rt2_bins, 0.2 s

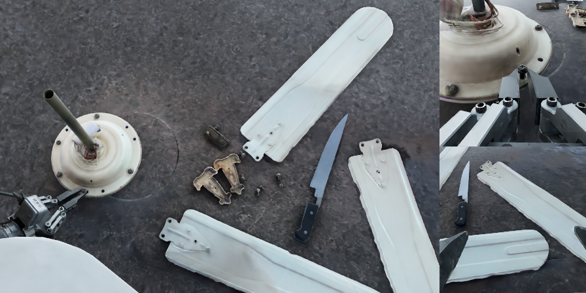R 289 -200 208, 79 15 -60, 16 -99 -3, 101. L 187 401 64, 91 -15 -40, -17 -99 0, 10. Camera 111 -15 1172, 28 21 -94, 60 -80 0

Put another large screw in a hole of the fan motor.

0 128 128 128 128 128 128 0 129 128 127 128 128 127 255
